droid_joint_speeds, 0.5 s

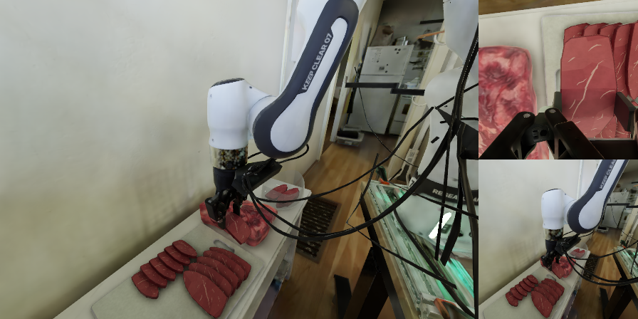R joints 12 24 8 -132 -9 155 47, 490 189 165, 0 0 -100, 32 95 0, 56. Camera 322 562 523, 33 -85 -41, -93 -36 1

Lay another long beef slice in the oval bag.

[-0.21, -0.23, -0.26, -0.46, 0.25, 0.35, 0.34, 0.52]
